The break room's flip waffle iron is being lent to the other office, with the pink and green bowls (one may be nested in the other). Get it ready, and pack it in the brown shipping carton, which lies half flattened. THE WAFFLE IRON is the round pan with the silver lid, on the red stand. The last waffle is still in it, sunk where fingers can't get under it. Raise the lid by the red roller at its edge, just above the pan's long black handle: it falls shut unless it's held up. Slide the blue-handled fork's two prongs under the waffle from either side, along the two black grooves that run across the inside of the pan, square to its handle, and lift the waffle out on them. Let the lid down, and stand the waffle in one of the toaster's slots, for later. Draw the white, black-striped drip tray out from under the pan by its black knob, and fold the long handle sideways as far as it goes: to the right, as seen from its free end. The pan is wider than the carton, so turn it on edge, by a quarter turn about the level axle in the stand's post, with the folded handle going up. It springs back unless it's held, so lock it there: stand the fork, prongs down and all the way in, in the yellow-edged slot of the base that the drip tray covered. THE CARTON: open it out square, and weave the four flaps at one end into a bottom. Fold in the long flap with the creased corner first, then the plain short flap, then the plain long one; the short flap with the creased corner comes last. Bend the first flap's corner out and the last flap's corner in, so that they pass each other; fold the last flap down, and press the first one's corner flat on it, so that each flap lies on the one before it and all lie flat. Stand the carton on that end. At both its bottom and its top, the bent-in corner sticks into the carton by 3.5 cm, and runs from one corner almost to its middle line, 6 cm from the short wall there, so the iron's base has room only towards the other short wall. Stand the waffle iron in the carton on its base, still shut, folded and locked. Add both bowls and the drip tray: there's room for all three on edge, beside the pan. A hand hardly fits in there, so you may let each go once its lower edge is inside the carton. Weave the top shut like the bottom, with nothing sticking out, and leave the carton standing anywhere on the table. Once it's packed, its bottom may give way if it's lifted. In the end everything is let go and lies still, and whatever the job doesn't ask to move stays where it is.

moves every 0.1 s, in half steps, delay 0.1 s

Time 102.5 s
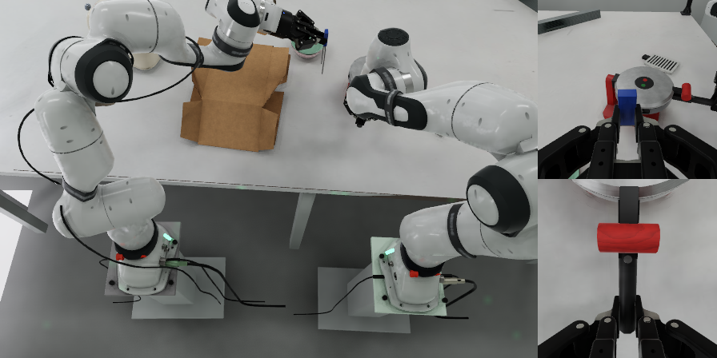C566 R572768417499600500597500474017e609650316 L543735467591542502502500400018e412670384

R516496497500470500490
R520496497500456500490
R524496497500450500490
R524498499500446500490
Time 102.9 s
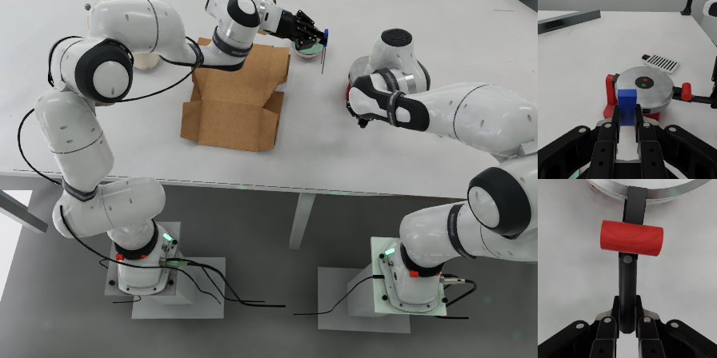C566 R575768416499600500599501489017e610650315 L543735467591542502502500400018e412670384

R524498501500446500490
R522498505500446500490
R520498507500446500490
R518498509500446500490
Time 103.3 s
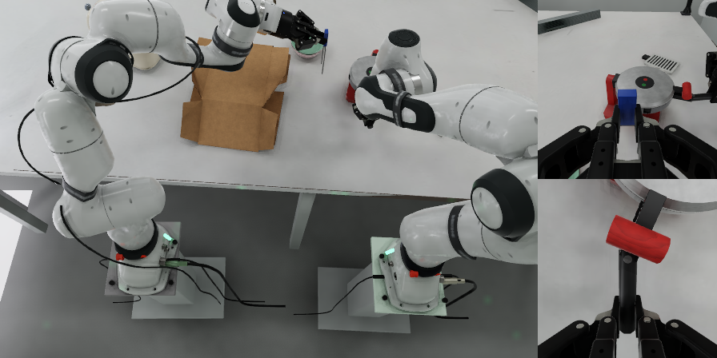C566 R579768416499600499599501517017e611650314 L543735467591542502502500400018e412670384

R519498511500444500490
R517498513502444500490
R515498513502444500490
R513498515502446500490
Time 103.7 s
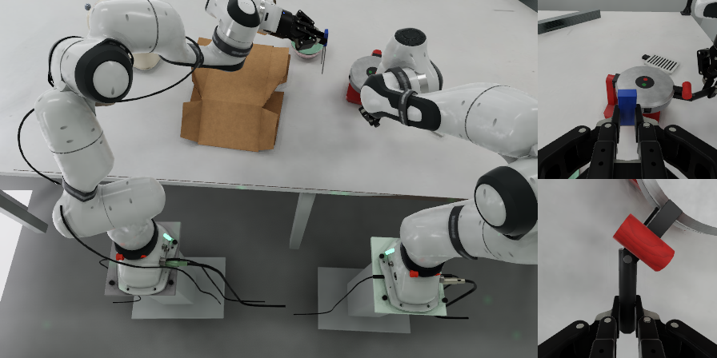C566 R583768417499600499590501544017e613650314 L543735467591542502502500400018e412670384

R511498517502444500490
R509498522502444500490
R507498524502444500490
R505498528502444500490
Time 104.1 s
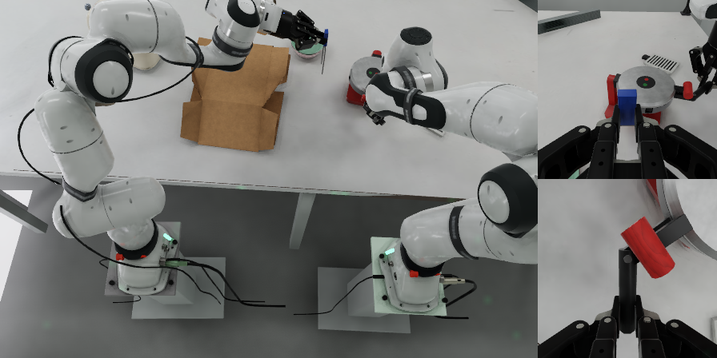C566 R586768418500600499574501567017e614650314 L543735467591542502502500400018e412670384

R506500532502444500490
R504500536500444500490
R502500540500444498490
R496500536500460498490
